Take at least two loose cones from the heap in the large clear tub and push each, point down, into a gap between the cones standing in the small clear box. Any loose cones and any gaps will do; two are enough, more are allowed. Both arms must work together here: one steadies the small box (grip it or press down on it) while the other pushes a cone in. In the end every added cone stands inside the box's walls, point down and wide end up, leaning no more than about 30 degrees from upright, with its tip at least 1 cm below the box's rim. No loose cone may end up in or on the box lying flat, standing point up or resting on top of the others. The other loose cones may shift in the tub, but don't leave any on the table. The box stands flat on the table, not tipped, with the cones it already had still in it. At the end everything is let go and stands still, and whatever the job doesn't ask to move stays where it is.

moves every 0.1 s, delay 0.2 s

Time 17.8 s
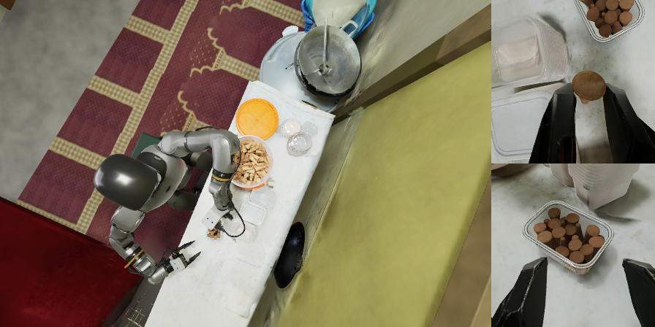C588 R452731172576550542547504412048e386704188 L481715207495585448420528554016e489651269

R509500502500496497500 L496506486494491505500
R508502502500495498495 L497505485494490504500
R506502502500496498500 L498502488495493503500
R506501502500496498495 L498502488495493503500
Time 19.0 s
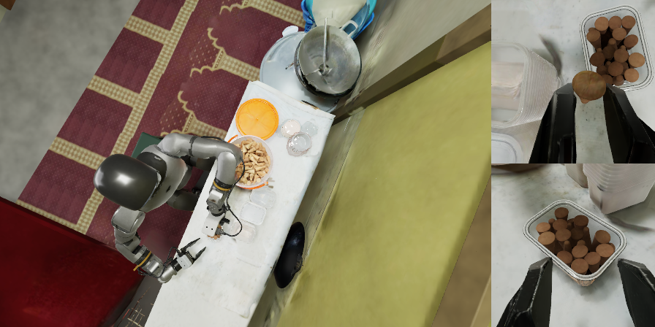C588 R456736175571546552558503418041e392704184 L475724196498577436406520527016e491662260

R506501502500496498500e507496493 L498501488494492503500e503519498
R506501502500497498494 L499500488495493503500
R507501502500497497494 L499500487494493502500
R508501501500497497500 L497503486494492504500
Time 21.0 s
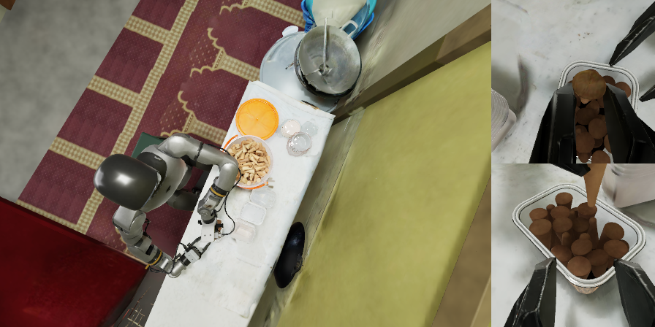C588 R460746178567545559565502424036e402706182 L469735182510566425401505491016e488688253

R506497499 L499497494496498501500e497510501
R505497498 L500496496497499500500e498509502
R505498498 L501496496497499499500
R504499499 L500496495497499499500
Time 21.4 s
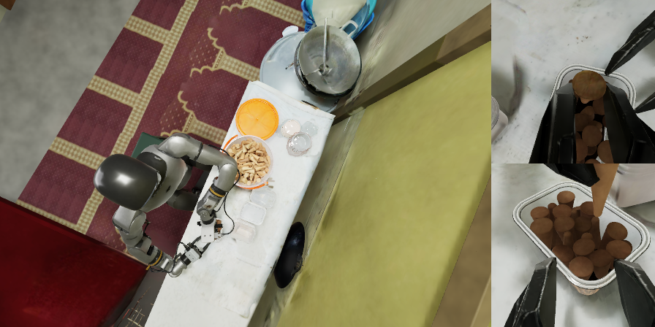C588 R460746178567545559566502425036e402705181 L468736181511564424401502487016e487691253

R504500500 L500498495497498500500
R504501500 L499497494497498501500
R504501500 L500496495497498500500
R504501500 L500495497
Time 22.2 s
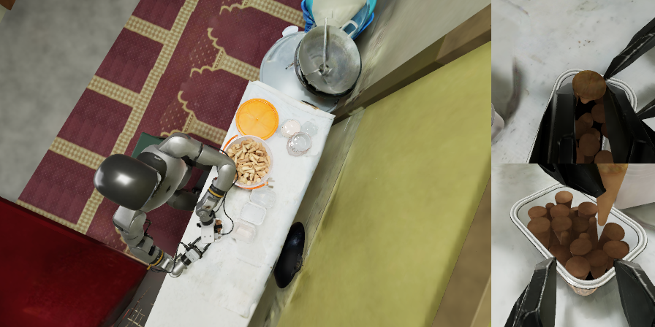C588 R461746178567544560566500425036e404705181 L468737180513563423401501484016e485694252

R503500500 L500495498
R503500500 L500495498
R503501500 L500495498
R502501500 L500495499
R502501500 L499496499
R503500500 L498497499
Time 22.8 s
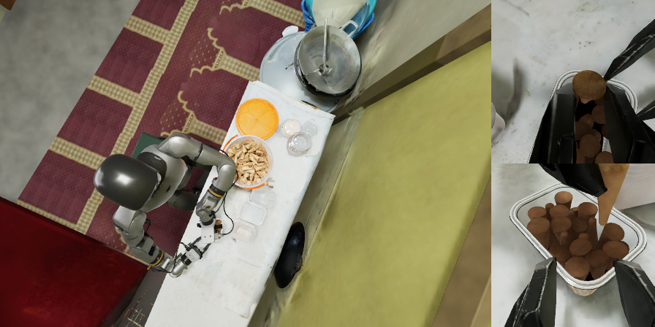C588 R461746178567544560566500425036e404705181 L468736179514562423401501483016e485694252

R502501500 L499498499
R502501500 L499498499
R502501500 L499498500
R502501500
R502501500 L499498499
R502501500 L499498499
R502501500
R502501500 L499498500
R502501500
R502501500 L499498500
R502501500 L499498499
R502501500 L499498499
R502500500
R502501500
R502501500 L500501500502500501500
R502501500 L500505500505500501500
R502501500 L501508500507500501500
R502501500 L501508500507501501500
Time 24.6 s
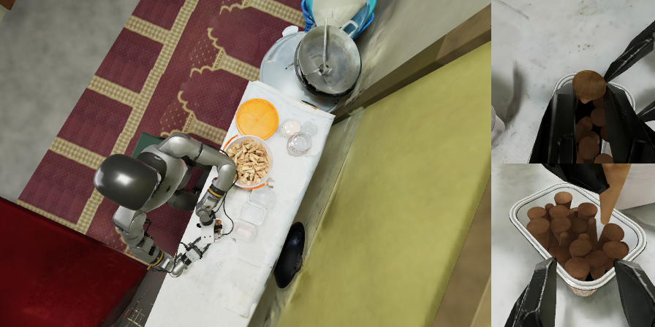C588 R461746178567544559566500425036e404705181 L468736179514563423401501484016e485694252

R502501500 L502508501505500501500
R502501500 L501508501503500500500
R502501500 L500508501
R502500500 L500510502e497510503
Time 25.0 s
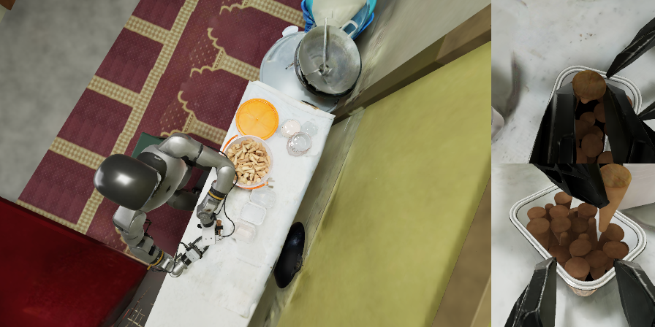C588 R461746178567544559566500425036e404705181 L469738179513567427401501484016e485693250

R502501500 L500510502e496511503
R502501500 L501508500
L501506500
R502500500 L500508501
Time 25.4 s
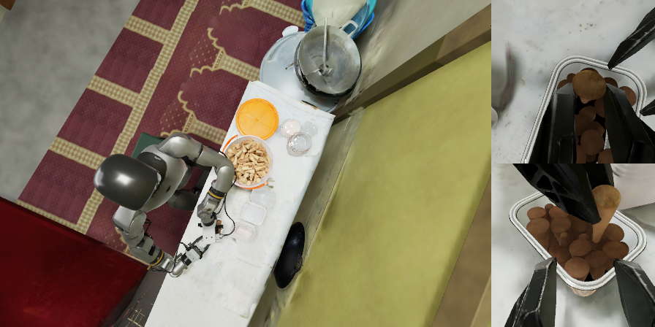C588 R461746178567544559566500425036e404705181 L468742179513568428401501484016e484696251

R502500500 L499509501
R502501500 L499510501
L499510501
L499510502
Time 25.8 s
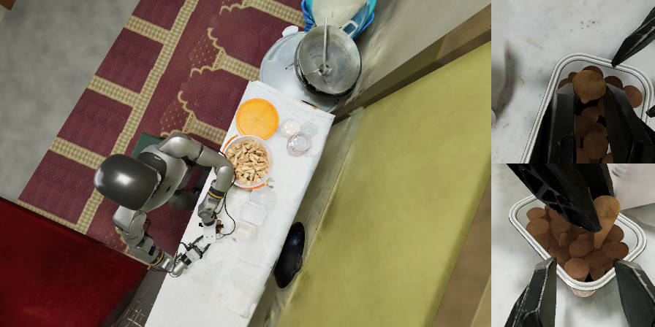C588 R461746178567544559566500425036e404705181 L469744179513568428401501484016e483697251

L499510502
L499511503
L498511504
L500500500500500500500
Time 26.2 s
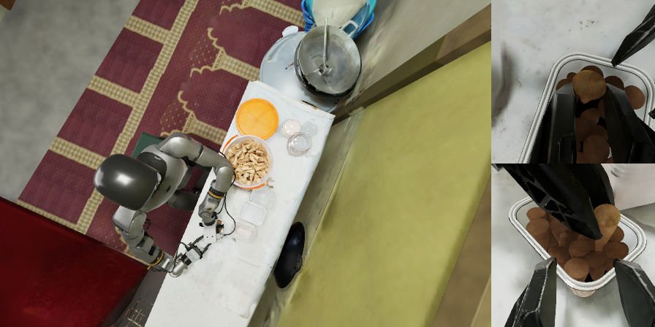C588 R461746178568544559566500425036e404705181 L469745179512567427401502485016e483697251

L500500500
L497500500
L498499500
L497499500
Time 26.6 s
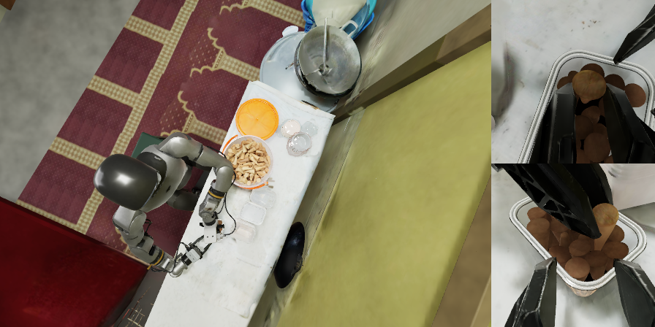C588 R462746177568544559565500424036e404705181 L469745179513567427401503485016e483697251

L497498501
L497499501
L497500501
L498501501
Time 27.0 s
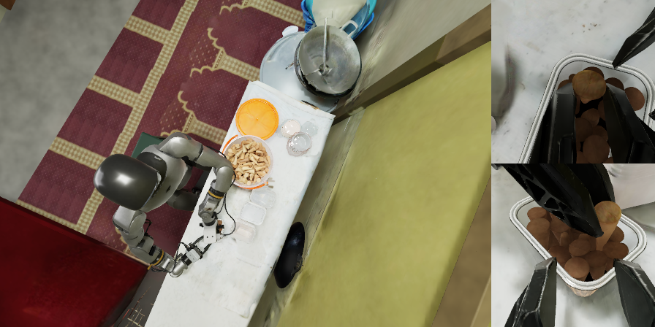C588 R462746177568544559565500424036e404705181 L469744178513566426401503485016e483697251

L499501501
L499503502504501501500
L498506502506501502500
L499508502507500502500
L499507502507500502500
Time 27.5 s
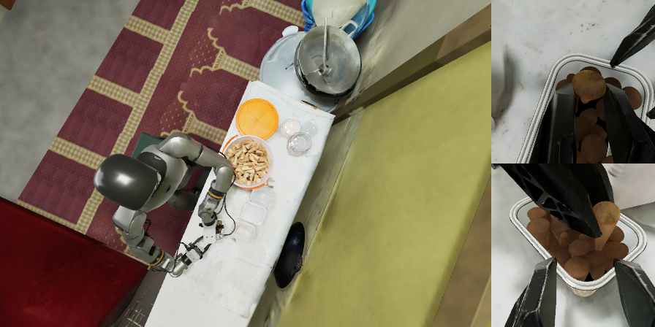C588 R462746177568544559565500424036e404705181 L469745178513568427401503485016e483697250

L500506502507500501500
L500506502506500501500
L500504502504500501500
L500502501
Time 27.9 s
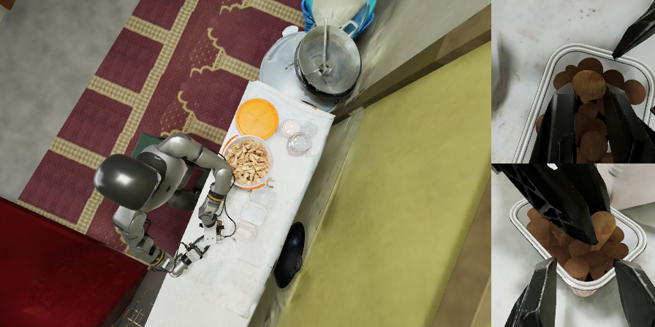C588 R462746177568544559565500424036e404705181 L469747179512573433401502485016e482696248

hold
hold
hold
hold
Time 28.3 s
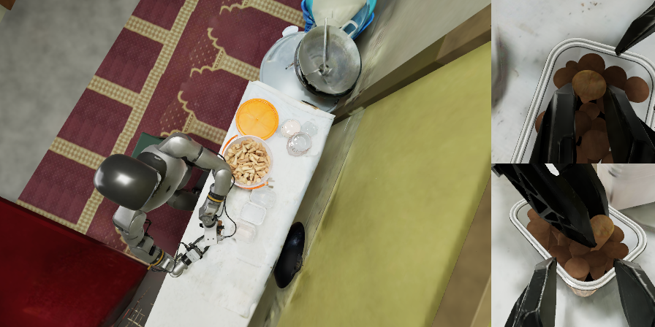C588 R462746177568544559565500424036e404705181 L469748179512575434401502485016e481696248

hold
hold
hold
L500500501500500500514
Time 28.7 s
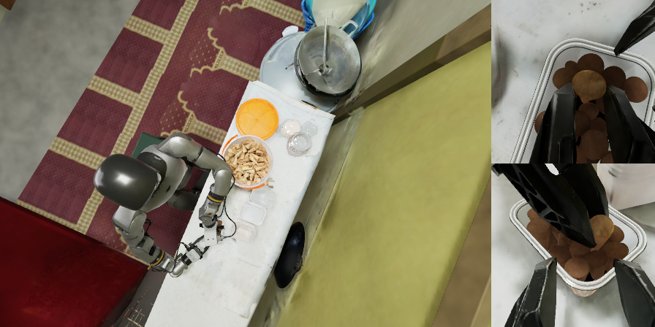C588 R462746177568544559565500424036e404705181 L469747179511575435401502485016e481696248

L500500501500500500511
L500500500500500500506
hold
hold
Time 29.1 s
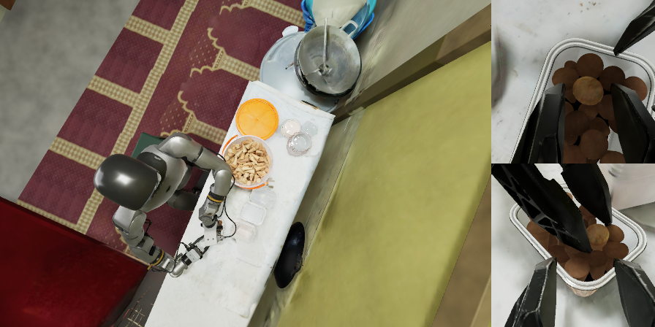C588 R462746177568544559565500424036e404705181 L468747179511575435401502485027e481696248

hold
L500488504
L500476508500501499500
L503467519503507498500
L507465527505513496500
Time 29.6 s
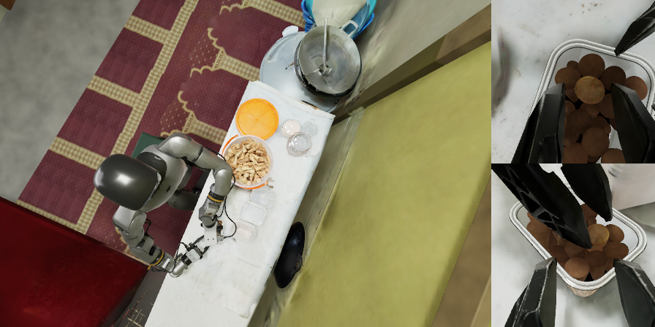C588 R462746177568544559565500424036e404705181 L469745180512575435401502485027e483694249

L511466535508518495500
L510469538509521494500e518470529
L511470540510522494500e514470530
L513469540509522493500
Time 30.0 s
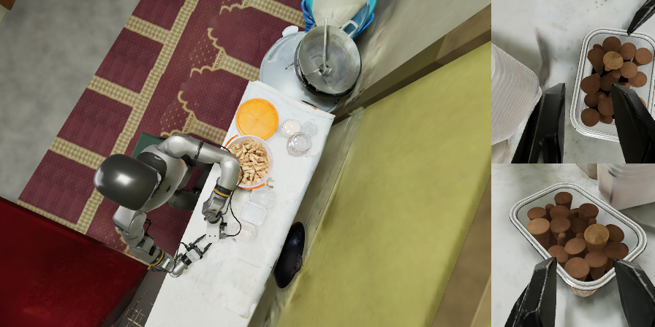C588 R462746177568544559565500424036e404705181 L475733189508578438400510499027e490683256

L517467539509522492500
L517470540509522492500
L518471540509521492500
L520471540509520491500
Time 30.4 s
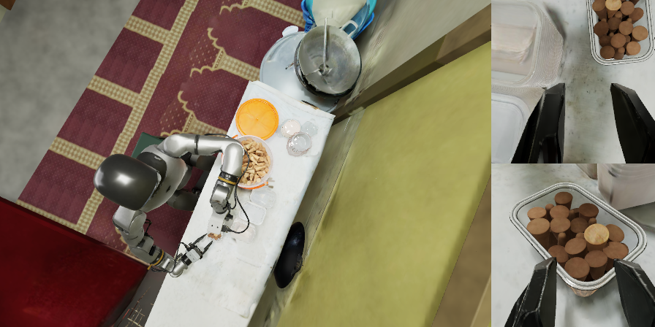C588 R462746177568544559565500424036e404705181 L481721204499585447405516527027e494671267

L521472540510521491500
L522474541510521491500
L522481539509519491500
L521489537509518492500
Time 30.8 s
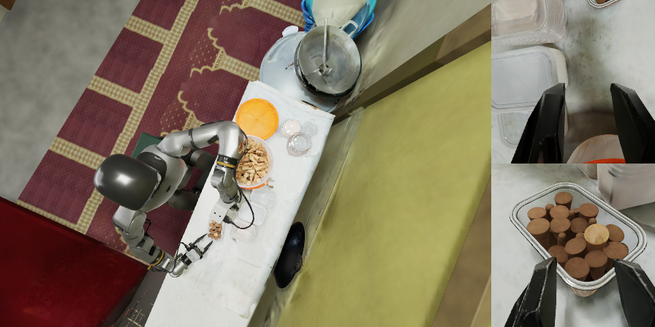C588 R462746177568544559565500424036e404705181 L488709218495590456417521551027e492660279

L516495529507514494500
L518499529507514494516
L519502530506513494516
L520503530506513494509
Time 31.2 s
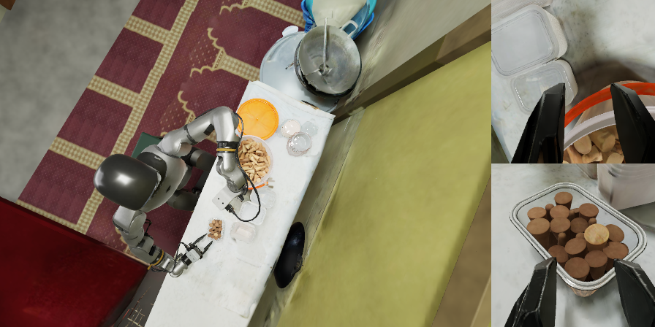C588 R462746177568544559565500424036e404705181 L494704230495594466431521569030e488657290

L513504519504508496500
L511505516503506497509
L510505515503505498509
L510505516503505498505
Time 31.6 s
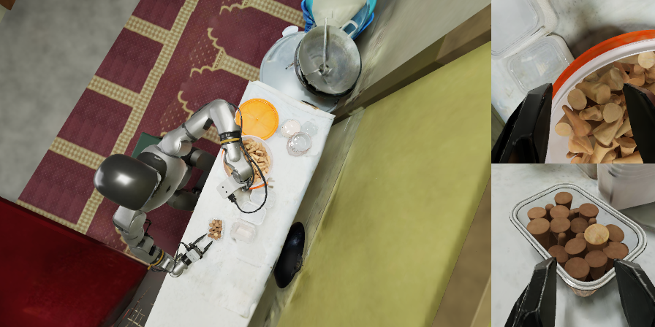C588 R462746177568544559565500424036e404705181 L499705238496596471443521579045e486658295

L509505514503504498500
L508505512502503498500
L507504509
L506503508502501499500
